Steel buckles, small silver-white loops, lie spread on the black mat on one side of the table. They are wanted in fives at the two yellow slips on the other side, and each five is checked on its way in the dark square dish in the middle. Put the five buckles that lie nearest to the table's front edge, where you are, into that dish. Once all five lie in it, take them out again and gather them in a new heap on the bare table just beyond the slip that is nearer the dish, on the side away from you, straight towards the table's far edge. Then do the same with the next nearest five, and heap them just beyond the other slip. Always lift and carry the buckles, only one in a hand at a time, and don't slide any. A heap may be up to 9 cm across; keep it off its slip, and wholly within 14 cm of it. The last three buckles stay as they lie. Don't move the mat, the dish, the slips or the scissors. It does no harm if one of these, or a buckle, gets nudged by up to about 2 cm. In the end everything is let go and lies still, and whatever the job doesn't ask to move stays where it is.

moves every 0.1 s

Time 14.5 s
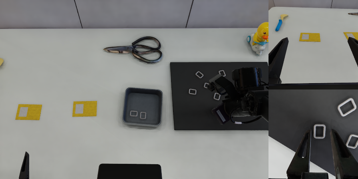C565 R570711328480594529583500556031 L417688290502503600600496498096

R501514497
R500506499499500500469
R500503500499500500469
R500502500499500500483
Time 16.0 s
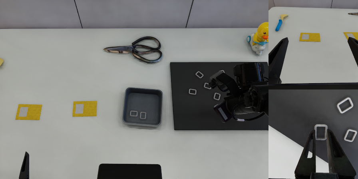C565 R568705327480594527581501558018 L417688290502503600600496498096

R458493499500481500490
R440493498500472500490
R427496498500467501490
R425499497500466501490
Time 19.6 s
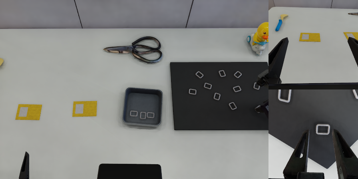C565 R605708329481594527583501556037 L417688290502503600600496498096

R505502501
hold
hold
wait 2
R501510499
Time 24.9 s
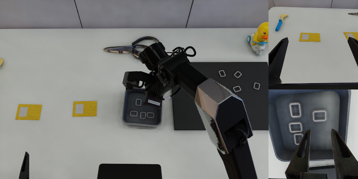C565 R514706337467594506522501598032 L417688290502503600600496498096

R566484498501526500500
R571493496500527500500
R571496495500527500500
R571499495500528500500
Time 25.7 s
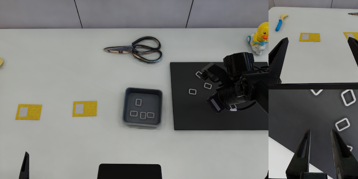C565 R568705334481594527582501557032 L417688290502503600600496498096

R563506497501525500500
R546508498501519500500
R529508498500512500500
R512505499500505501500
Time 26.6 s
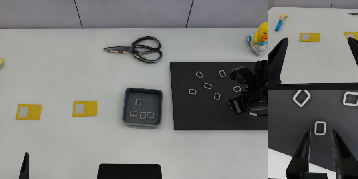C565 R584708333487594531593500537032 L417688290502503600600496498096

R500520500
R500519498
R500514498
R500505500500501500468
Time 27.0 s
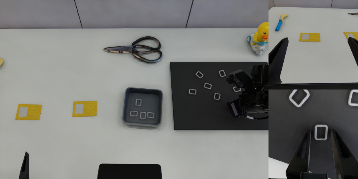C565 R584714333488594532593500536026 L417688290502503600600496498096

R501502500500501500468
R500501499499500500482
R500501499499500500483
R500501499500500500483
R500501499499500500483
R500483499
R500465499
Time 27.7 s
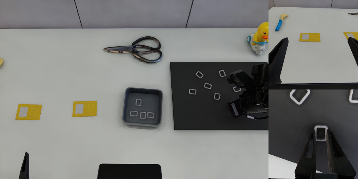C565 R584711331487595529593501536018 L417688290502503600600496498096

R500471503
R500485504
R500498500
hold
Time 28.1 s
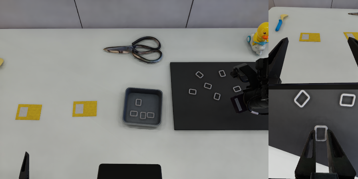C565 R584705333488594532593500536018 L417688290502503600600496498096

hold
hold
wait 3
R490497500500495500490
R480495500500491500490
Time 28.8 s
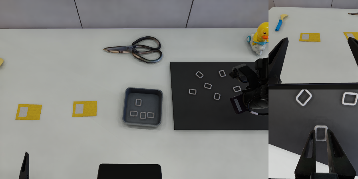C565 R583705332487594530592501538018 L417688290502503600600496498096

R456493503501481500490
R439493503501473500490
R426495503501467501490
R424497504500466500490
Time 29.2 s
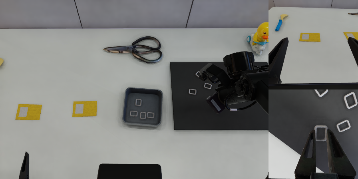C565 R560703334477594524572500569018 L417688290502503600600496498096

R422499504500466500490
R422501504500467500490
R423504504500467500490
R422506504501467501490
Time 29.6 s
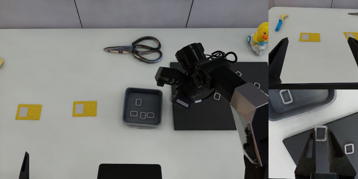C565 R530704336469594511534501594018 L417688290502503600600496498096

R436518504501473501490
R449528503500479500490
R474529501499489500490
R490525501500497500490
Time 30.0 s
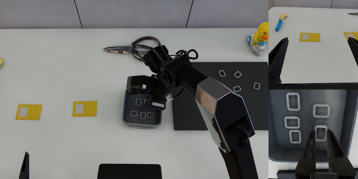C565 R513714336467594502510502599018 L417688290502503600600496498096

R499512500501500500514
R499503500501499500509
R500500500500500500507
hold
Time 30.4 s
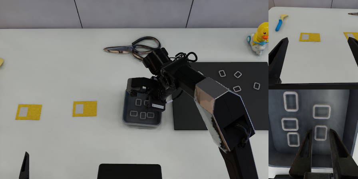C565 R514715336467594502510501599027 L417688290502503600600496498096

hold
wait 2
R499488501 L504493501497503502460
R499478501 L507485502493506504460
R521470504501503501510 L517470510486513509460
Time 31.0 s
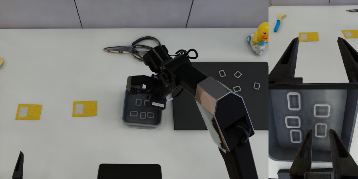C565 R514711336467594502510502599029 L419685290508509599600501492057

R543468506501505501510 L525458517480519514472
R566476508501509501506 L532457530476522516484
R574486508501511500500 L538460539476525517495
R578497506500512500500 L545471547476525518500
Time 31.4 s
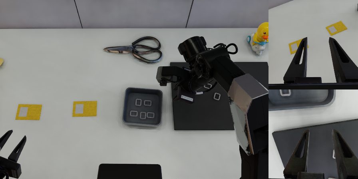C565 R538704339467594506521501598036 L431668299530537588591517462035

R578501507500511500500 L551479551477526518500
R575504507500511500500 L559493551478527518500
R572507507500511500500 L562502551480525517500
R552509505500508500500 L565515546481525516500
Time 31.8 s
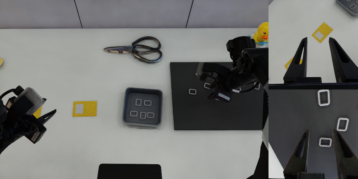C565 R567706341468594511534501594036 L452663316545564563567523429035

R534510503500506501500 L565523541483524515500
R513507501 L564532533484522514500
R505504500 L565537528485521513500
L563545519486521513500
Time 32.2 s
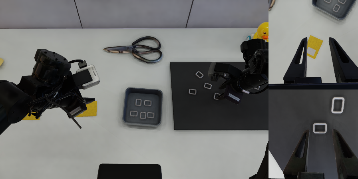C565 R572707341468594512537501593036 L476672326547581536538518409035

L562549515487521512500
L559555506487520512500
L556557502488520511500
L550559495489519510500
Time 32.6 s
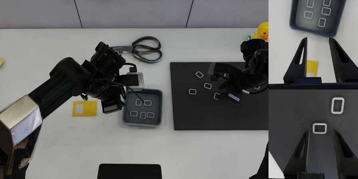C565 R572708341468594512537501593036 L497690328541590511509508401035

L545559492490517510500
L532546491492512508500
L522534493494508505500
L510517496497504502500
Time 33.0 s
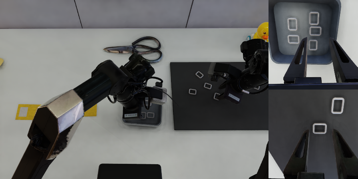C565 R572708341468594512537501593036 L508705325533594497493500400035

L504506499
hold
hold
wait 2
L502518501500502500500
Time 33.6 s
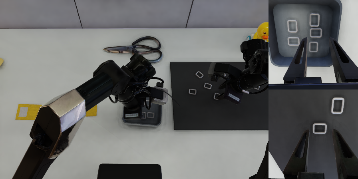C565 R572708341468594512537501593036 L509706325534594497492500400035

L504537502500503500500
L501534500
L498520499
L500507500499500501464
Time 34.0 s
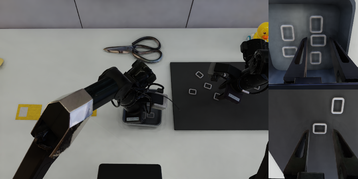C565 R572708341468594512537501593036 L509716325533594496490499400030

L501502500500500500464
L500501500500500500477
L500501500500500500477
L500500500500500500477
L500479500
L500459500
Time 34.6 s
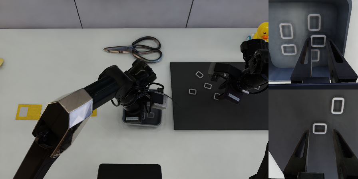C565 R572708341468594512537501593036 L509712325532595494490497401024

L503466502
L503486503
L500502500
L499504500
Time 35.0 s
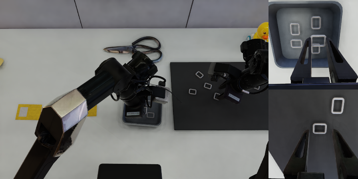C565 R572708341468594512537501593036 L510705326534594496490500400024

L499502500
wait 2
L492498505500497500490
L484494509500495500490
L464492522501488500490
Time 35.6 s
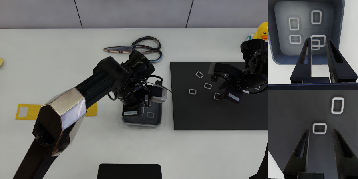C565 R572708341468594512537501593036 L506705327533594496494498400024

L448491533501481499490
L435496539501477500490
L432499539501477500490
L432505538501477500490
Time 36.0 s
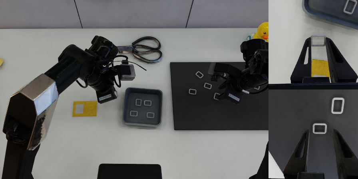C565 R572708341468594512537501593036 L483705342533594506522499403024

L433508538501477500490
L440515534501480500490
L447521530500482500490
L469523516500489500490
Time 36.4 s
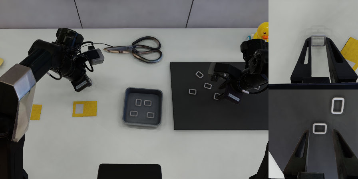C565 R572708341468594512537501593036 L462710355531594516546500411024

L487523506500496500490
L498516499499500501514
L499507500499500501508
L500502501500500500506
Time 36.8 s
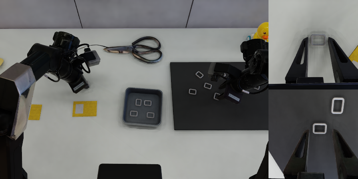C565 R572708341468594512537501593036 L460715355530594515548499412032

hold
hold
hold
L501493500
L502485499
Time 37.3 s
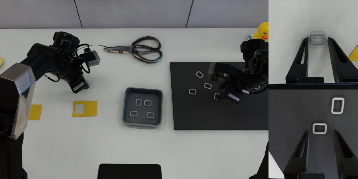C565 R572708341468594512537501593036 L460715355530594515548499412032

L519477488500507500500
L535472479501513500500
L550474469501519500500
L554479465501521499500
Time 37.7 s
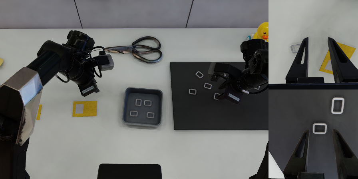C565 R572708341468594512537501593036 L474707346531595509531499405032

L557486463501521499500
L557490463501521500500
L555496464500521500500
L551503466499519500500
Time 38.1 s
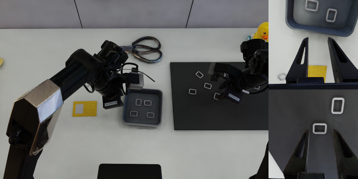C565 R572708341468594512537501593036 L495703332534594501503500400032

L534511477499513501500
L521514486499508501500
L508510495
L503504499
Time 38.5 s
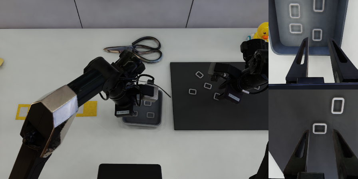C565 R572708341468594512537501593036 L502706327533594497493499400032

hold
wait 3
L499518499500501500500
L499534500500503500500
L496530498
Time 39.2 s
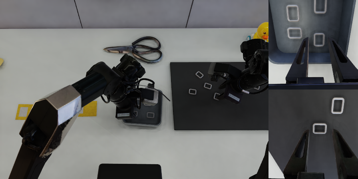C565 R572708341468594512537501593036 L502713327533594496490500400032

L497516499
L499505500500499500468
L499501501500499500468
L499500500500500500482
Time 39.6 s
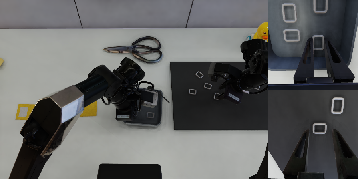C565 R572708341468594512537501593036 L503716327534594497490500400018

L499499501500500500482
L499499500500499500482
L499479500
L499458501
L501464503
L502483504
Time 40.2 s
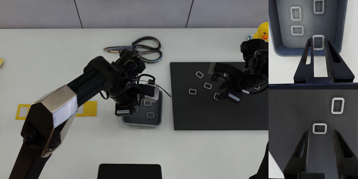C565 R572708341468594512537501593036 L503705327534594497490500400018

hold
L498501500
hold
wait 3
L492496504500497500490
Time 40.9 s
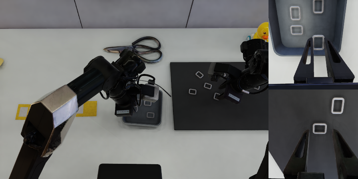C565 R572708341468594512537501593036 L502705327534594497491500400018

L486492508500495500490
L466492518500488500490
L451493526501482499490
L438497532501478499490
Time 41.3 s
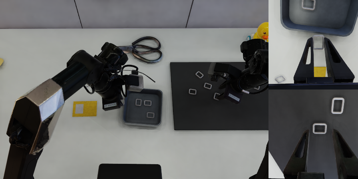C565 R572708341468594512537501593036 L489704334534594501508498400018

L435499533501477500490
L435504533501477500490
L436509533501477500490
L445516528501481500490
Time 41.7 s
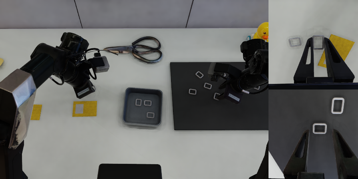C565 R572708341468594512537501593036 L465707348532594512538499407018

L453522524501484500490
L473522512500491500490
L490521504499496500490
L499513500499499501514
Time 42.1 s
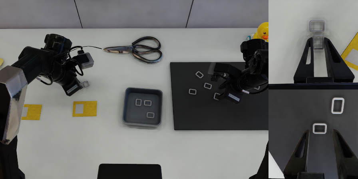C565 R572708341468594512537501593036 L456714353530594516548499412019

L500507500500500501508
L501502500501500500505
hold
hold
